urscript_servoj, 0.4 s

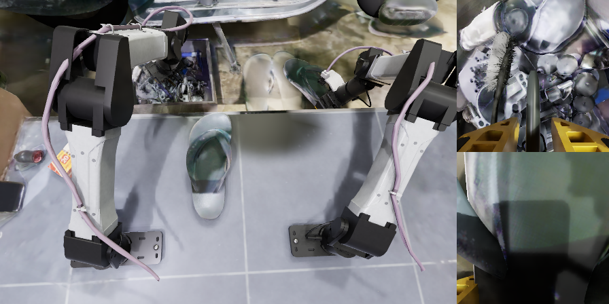R joints -22 154 102 -31 -11 -55, 461 -399 1, 19 15 -97, 55 -83 -2, 72. L joints -14 146 106 -32 -25 -52, 534 196 100, 36 36 -86, 67 -74 -2, 23. Camera 55 5 719, 30 -3 -95, -4 -100 2
servoj([-0.3889, 2.6911, 1.7745, -0.5370, -0.1987, -0.9602]) # right
rq_move(60) # right
servoj([-0.2376, 2.5539, 1.8471, -0.5637, -0.4411, -0.9036]) # left
rq_move(192) # left

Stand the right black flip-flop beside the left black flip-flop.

servoj([-0.3510, 2.5148, 1.6824, -0.6271, -0.1825, -0.8808]) # right
rq_move(171) # right
servoj([-0.2442, 2.5120, 1.8255, -0.5843, -0.4430, -0.9102]) # left
rq_move(191) # left
